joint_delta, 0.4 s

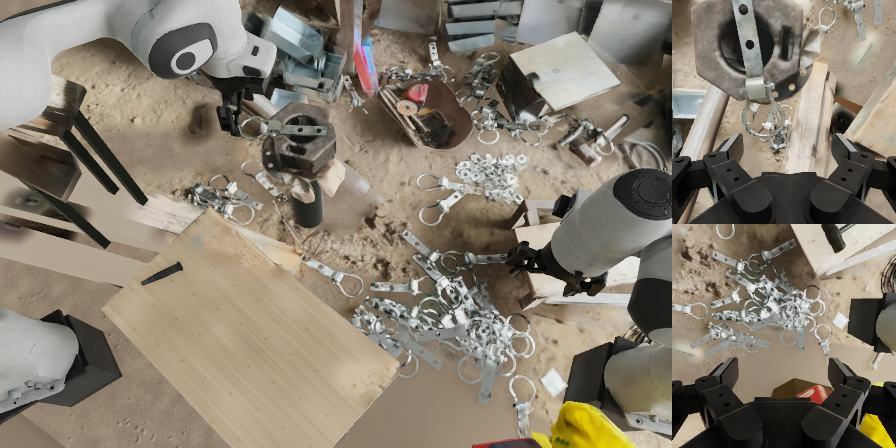R joints 1 -41 0 -153 -1 112 45, 119 -352 504, 2 0 -100, -35 -94 -1, 85. L joints 8 14 2 -96 0 110 9, 447 212 511, 0 0 -100, -99 15 0, 85. Camera -164 -17 1311, 42 3 -91, 5 -100 -1

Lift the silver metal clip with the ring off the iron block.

L500574506606495467460500
